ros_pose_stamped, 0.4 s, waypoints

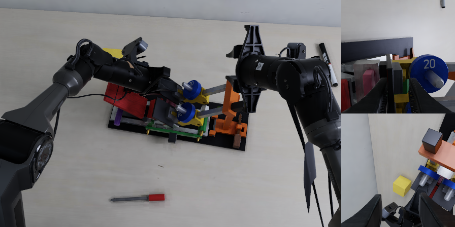R 410 -102 288, 52 38 -77, -81 -8 -58, 39. L 429 37 134, 12 -77 -63, -7 -64 77, 24. Camera -1 -14 951, 40 4 -91, 10 -99 0
right_pose: {position: {x: 0.4096, y: -0.1020, z: 0.2883}, orientation: {x: -0.729, y: 0.595, z: -0.085, w: 0.329}}
right_gripper: {position: 0.0388}
left_pose: {position: {x: 0.4293, y: 0.0367, z: 0.1342}, orientation: {x: 0.902, y: -0.006, z: 0.069, w: 0.427}}
left_gripper: {position: 0.0241}

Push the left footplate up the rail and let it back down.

right_pose: {position: {x: 0.4097, y: -0.1021, z: 0.2885}, orientation: {x: -0.728, y: 0.595, z: -0.086, w: 0.329}}
right_gripper: {position: 0.0397}
left_pose: {position: {x: 0.4299, y: 0.0422, z: 0.1238}, orientation: {x: 0.903, y: 0.000, z: 0.061, w: 0.426}}
left_gripper: {position: 0.0250}
